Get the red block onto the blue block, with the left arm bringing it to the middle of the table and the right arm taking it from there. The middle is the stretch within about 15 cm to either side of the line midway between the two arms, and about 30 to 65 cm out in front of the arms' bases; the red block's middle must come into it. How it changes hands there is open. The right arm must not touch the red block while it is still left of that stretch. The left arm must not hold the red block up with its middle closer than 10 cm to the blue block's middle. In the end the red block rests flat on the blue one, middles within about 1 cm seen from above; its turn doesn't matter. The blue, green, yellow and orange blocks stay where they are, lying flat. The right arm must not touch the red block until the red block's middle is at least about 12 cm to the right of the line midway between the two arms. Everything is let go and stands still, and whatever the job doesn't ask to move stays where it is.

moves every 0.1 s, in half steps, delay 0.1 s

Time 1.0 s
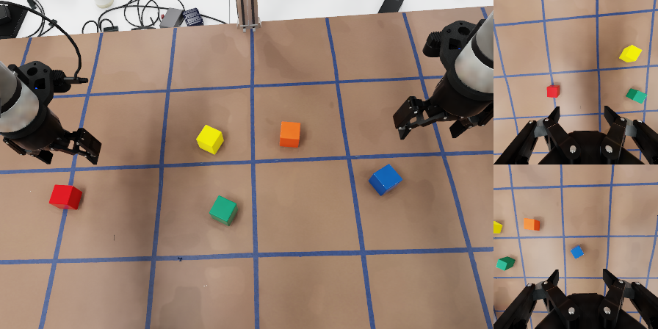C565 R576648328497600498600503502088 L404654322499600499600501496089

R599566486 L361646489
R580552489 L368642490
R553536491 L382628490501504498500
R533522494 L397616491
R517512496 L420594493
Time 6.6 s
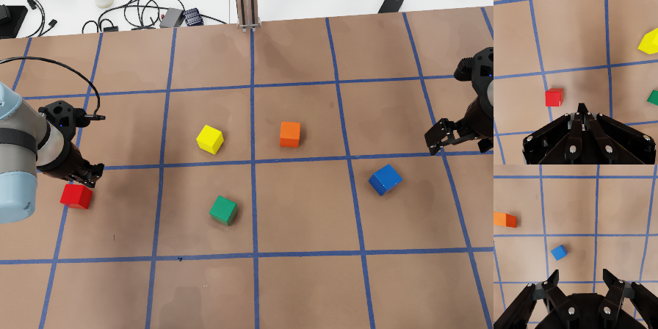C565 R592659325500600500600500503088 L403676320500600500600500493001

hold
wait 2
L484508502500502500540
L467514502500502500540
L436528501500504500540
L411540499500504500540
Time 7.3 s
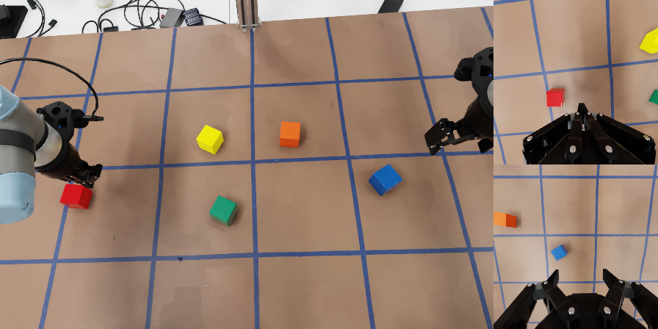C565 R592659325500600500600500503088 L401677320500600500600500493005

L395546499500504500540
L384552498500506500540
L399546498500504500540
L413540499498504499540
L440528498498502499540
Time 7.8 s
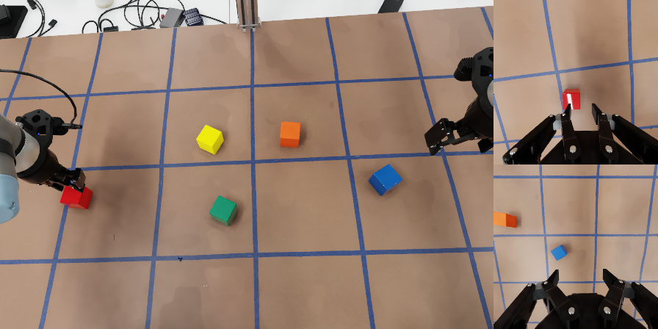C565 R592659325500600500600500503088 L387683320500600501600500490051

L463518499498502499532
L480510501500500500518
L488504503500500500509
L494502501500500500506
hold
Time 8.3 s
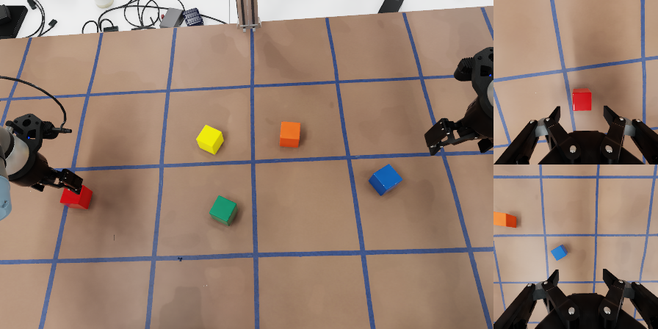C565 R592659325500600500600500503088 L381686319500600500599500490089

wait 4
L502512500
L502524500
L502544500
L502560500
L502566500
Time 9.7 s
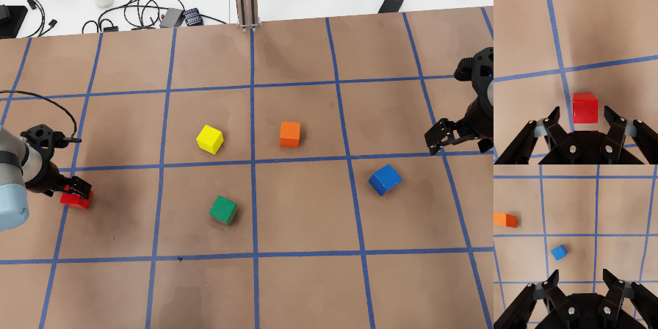C565 R592659325500600500600500503088 L380698320500600500599500489089

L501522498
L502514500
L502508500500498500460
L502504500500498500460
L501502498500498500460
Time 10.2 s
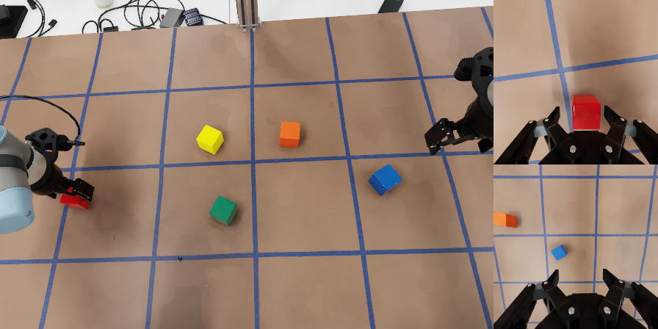C565 R592659325500600500600500503088 L380700320500600500599500490089

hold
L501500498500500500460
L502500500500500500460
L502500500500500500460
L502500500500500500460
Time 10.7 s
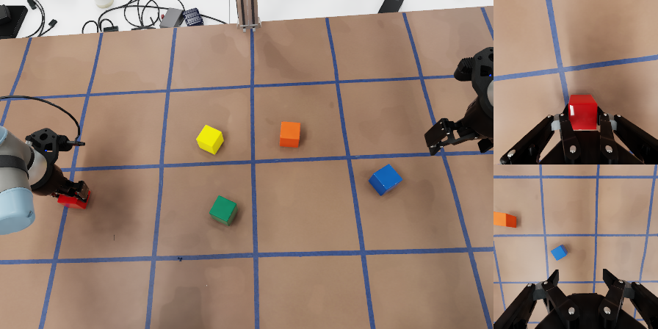C565 R592659325500600500600500503088 L380701320500600500600500490050

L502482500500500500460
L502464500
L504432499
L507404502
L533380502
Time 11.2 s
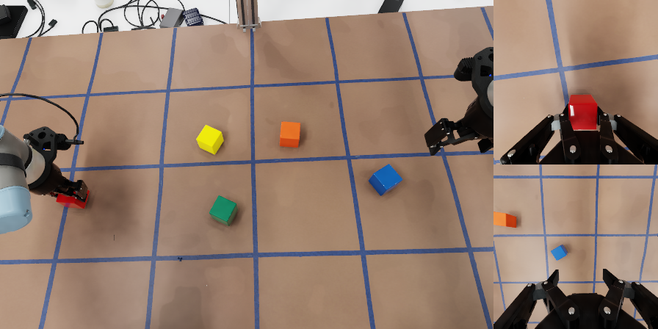C565 R592659325500600500600500503088 L381697319501600499600499490050

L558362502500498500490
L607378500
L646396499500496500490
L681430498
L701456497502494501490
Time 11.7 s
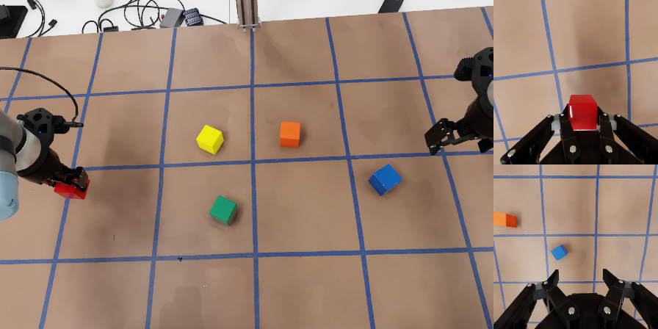C565 R592659325500600500600500503088 L392680319501600499600499491050

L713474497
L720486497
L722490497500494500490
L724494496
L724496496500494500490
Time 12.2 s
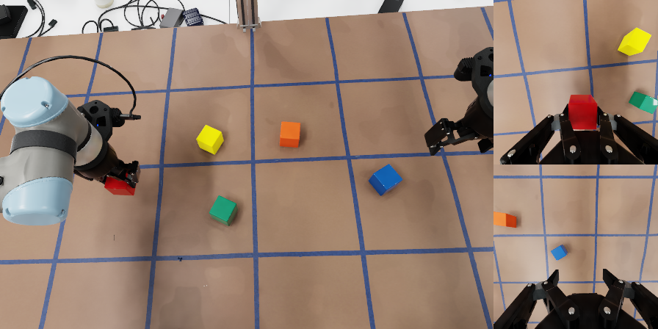C565 R592659325500600500600500503088 L424676319500600500600500494050

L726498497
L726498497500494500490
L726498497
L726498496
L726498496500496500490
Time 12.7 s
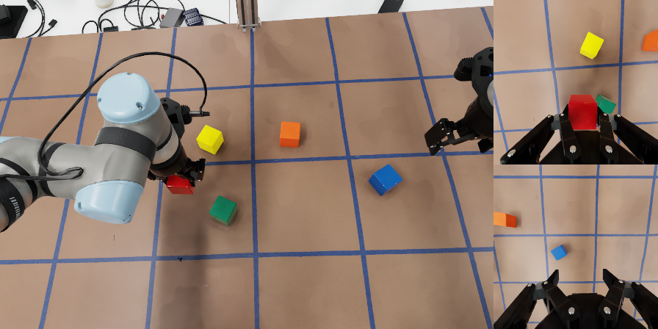C565 R592659325500600500600500503088 L457676319500600500600500497050

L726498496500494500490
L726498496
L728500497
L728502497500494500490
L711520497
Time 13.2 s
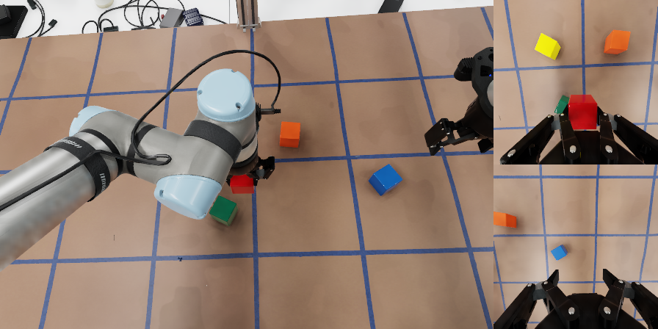C565 R592659325500600500600500503088 L491676319500600500600500499050

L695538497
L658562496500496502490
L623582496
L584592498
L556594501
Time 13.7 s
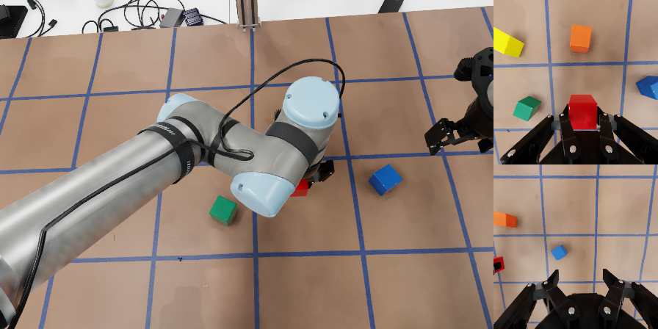C565 R592659325500600500600500503088 L518683318500600500600500502050

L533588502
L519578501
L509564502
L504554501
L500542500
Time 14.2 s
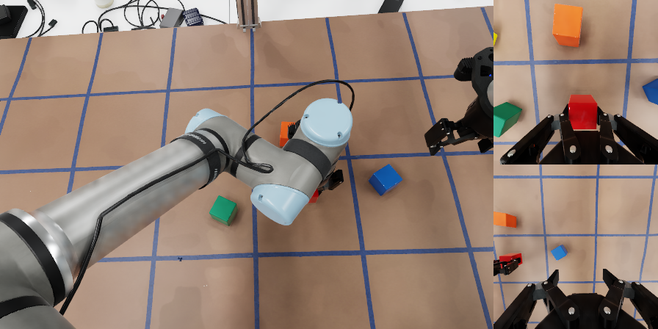C565 R592659325500600500600500503088 L524696318500600500600500502050

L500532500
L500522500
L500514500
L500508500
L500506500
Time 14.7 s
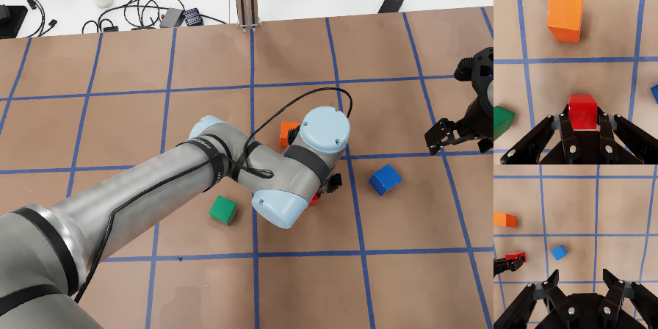C565 R592659325500600500600500503088 L524700318500600500600500502050

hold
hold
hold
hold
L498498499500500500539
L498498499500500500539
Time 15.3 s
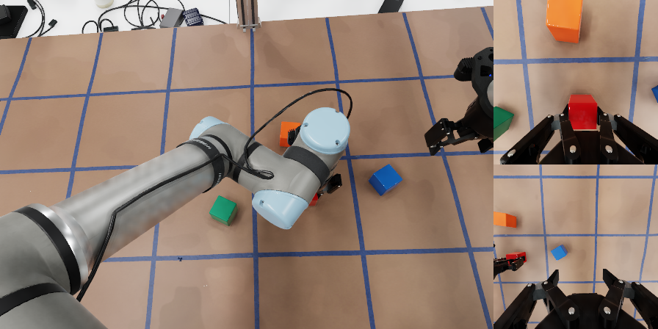C565 R592659325500600500600500503088 L524700318500600500600500502050

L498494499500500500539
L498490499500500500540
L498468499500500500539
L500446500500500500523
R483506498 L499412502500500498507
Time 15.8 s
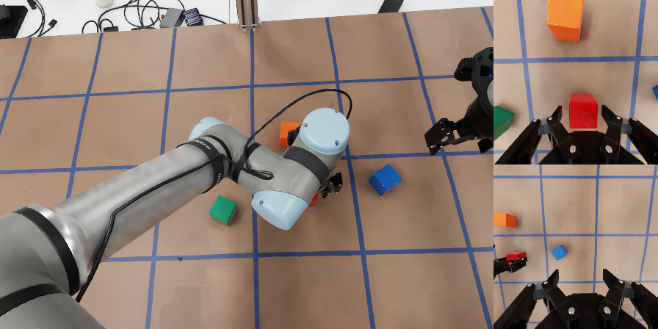C565 R592659325500600500600500503088 L523699318499600500600501502089

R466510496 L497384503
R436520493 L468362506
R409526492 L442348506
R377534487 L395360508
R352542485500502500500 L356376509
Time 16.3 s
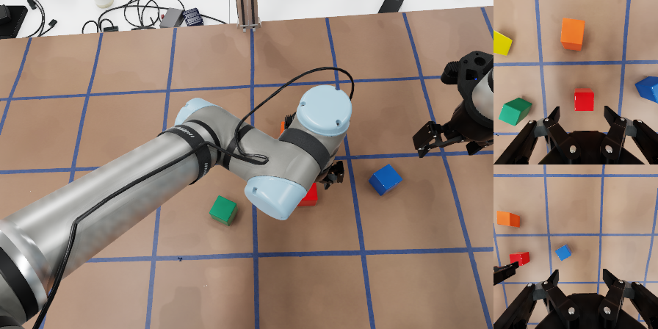C565 R586660325500600500600500503088 L520684318500600500600500502089

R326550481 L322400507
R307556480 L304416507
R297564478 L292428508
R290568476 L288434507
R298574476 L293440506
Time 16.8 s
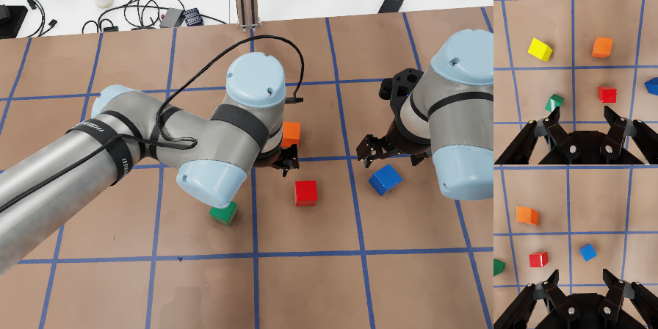C565 R560668323500600500600500502088 L495669320500600500600500502089

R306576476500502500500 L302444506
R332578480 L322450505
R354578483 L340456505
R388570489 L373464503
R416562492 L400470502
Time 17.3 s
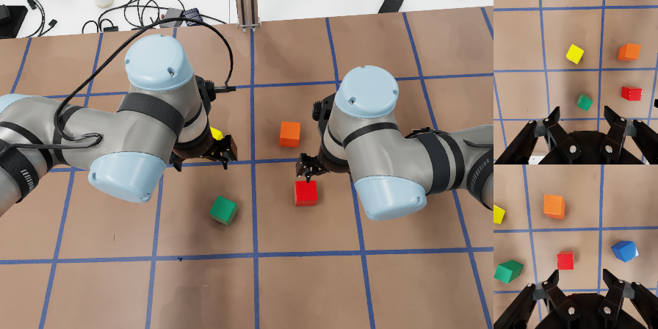C565 R531680319500600500600500501088 L464661322500600500600500502089

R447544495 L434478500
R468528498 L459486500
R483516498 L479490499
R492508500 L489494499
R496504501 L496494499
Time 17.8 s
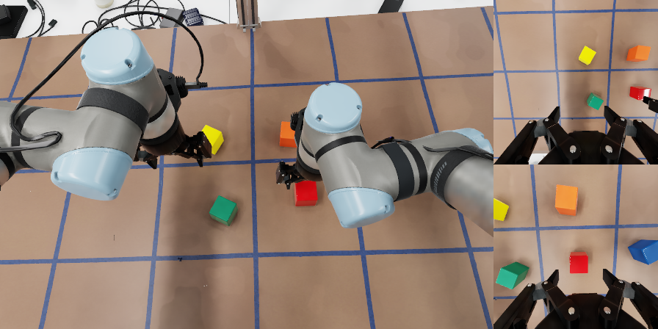C565 R524685319500600500600500501088 L457659322500600500600500502089

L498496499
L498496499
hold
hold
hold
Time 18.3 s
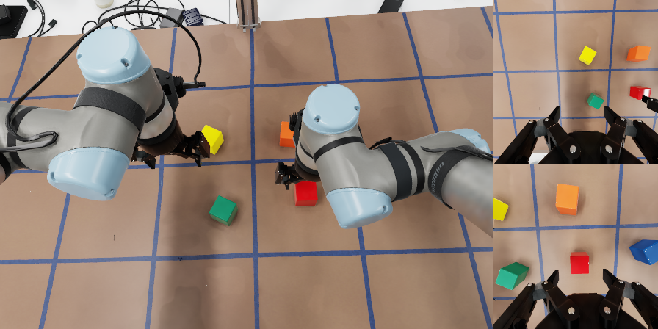C565 R524686319500600500600500501088 L456658322501600500600499502089

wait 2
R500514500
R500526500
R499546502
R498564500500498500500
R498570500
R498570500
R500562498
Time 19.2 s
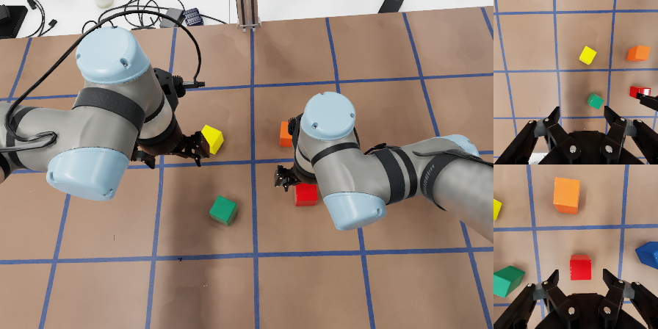C565 R524693320500600500600500502088 L456658321501600500600499502089

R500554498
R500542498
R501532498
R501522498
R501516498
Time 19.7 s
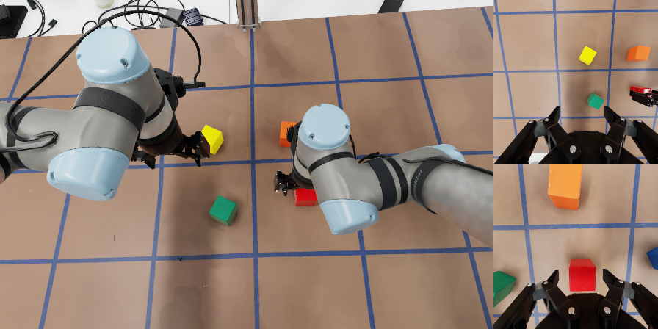C565 R523699320500600501600500502088 L456658322501600500600499502089

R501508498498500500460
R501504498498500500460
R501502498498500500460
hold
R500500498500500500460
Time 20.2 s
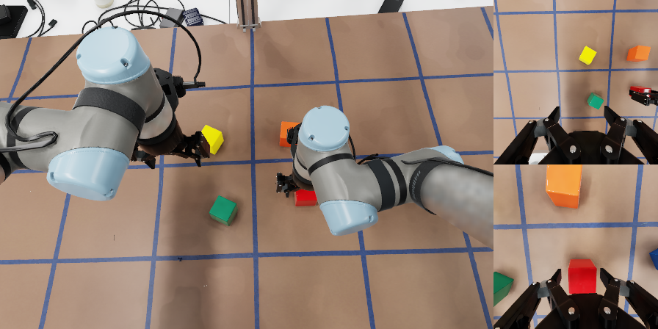C565 R524701320500600500600500502072 L456658322501600500600499502089

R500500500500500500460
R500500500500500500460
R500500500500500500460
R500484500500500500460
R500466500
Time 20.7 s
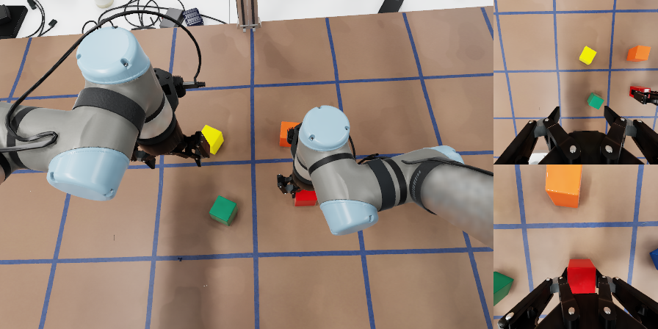C565 R524701319500600500600500502050 L456658322501600500600499502089

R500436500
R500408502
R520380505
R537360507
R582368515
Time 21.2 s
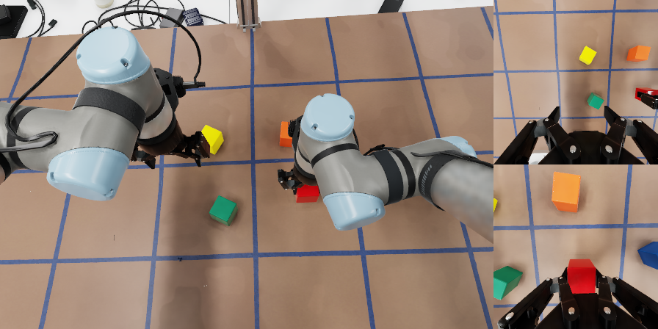C565 R524691319500600499600500502050 L456658322501600500600499502089

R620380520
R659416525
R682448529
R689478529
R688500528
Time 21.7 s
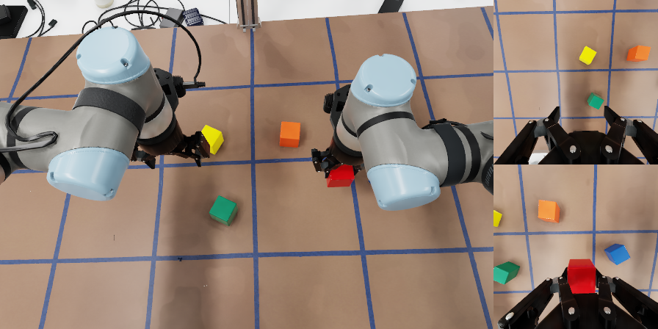C565 R543676323500600500600500502050 L456658322501600500600499502089

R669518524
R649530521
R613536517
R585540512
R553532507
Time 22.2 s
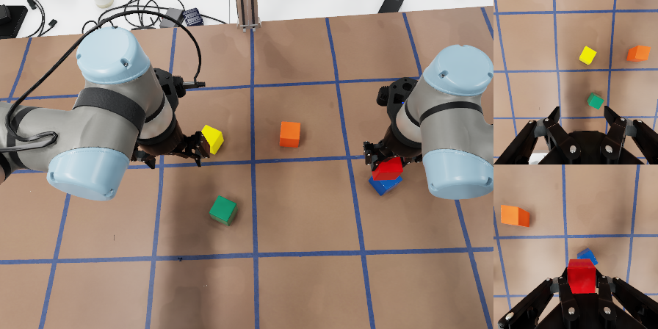C565 R568679327500600500600500502050 L456658322501600500600499502089

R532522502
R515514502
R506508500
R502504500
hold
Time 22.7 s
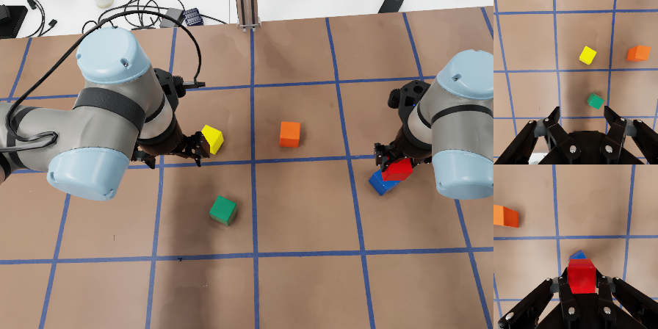C565 R572681327500600500600500502050 L456658322501600500600499502089

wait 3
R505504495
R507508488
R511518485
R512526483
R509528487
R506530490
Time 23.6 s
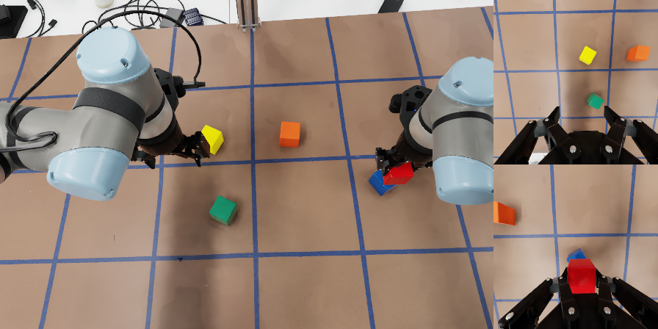C565 R573683326500600500600500502050 L456658322501600500600499502089

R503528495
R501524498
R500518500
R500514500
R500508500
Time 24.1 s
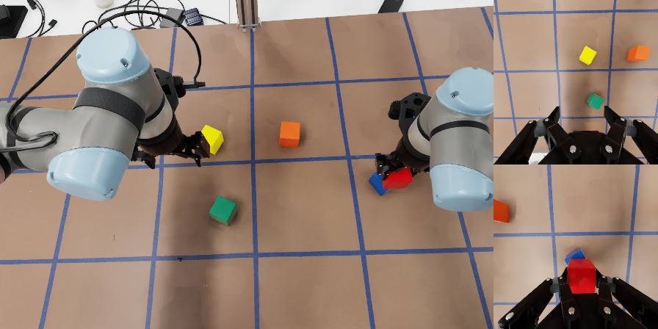C565 R574688325500600500600500502050 L456658322501600500600499502089

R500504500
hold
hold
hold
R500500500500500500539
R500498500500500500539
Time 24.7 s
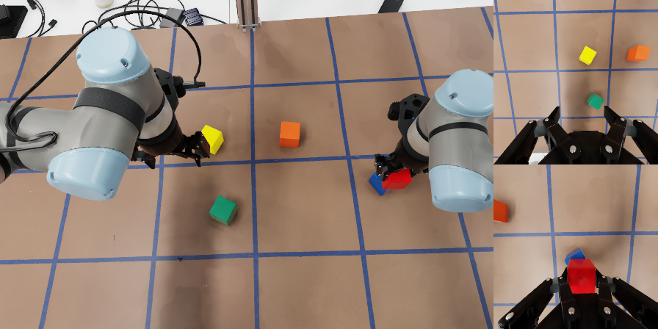C565 R574688325500600500600500502050 L456658322501600500600499502089

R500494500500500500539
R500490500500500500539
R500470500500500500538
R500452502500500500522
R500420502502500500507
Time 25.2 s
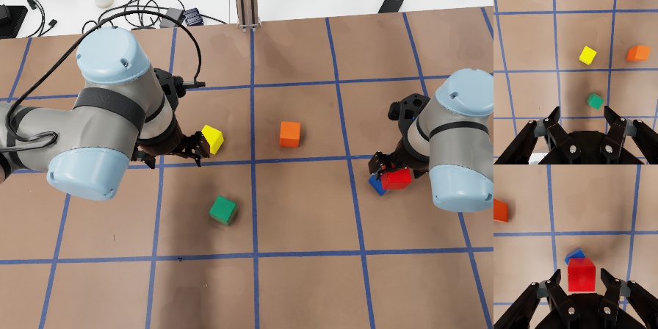C565 R573687324500600499600500502085 L456658322501600500600499502089

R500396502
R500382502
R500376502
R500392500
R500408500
